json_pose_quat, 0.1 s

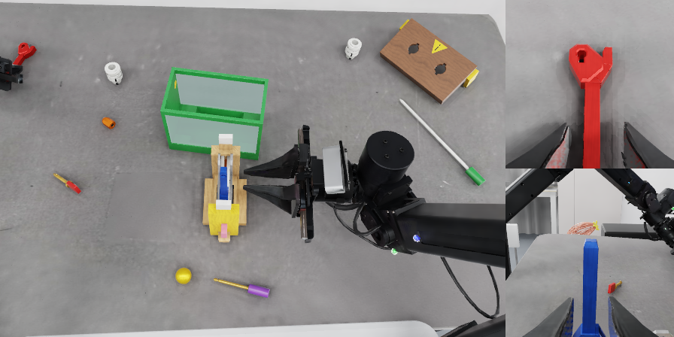R 257 -34 173, 6 100 -1, 100 -6 3, 19. L 597 437 19, 69 -26 -67, -34 -94 2, 32. Camera 1 4 704, 46 -7 -89, -4 -100 5
{"right": {"position": [0.257, -0.034, 0.173], "rotation": [0.475, -0.510, -0.496, -0.519], "gripper": 0.019}, "left": {"position": [0.597, 0.437, 0.019], "rotation": [0.079, 0.902, -0.152, 0.397], "gripper": 0.032}}

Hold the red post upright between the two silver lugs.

{"left": {"position": [0.605, 0.437, 0.016], "rotation": [0.073, 0.902, -0.148, 0.398], "gripper": 0.033}}
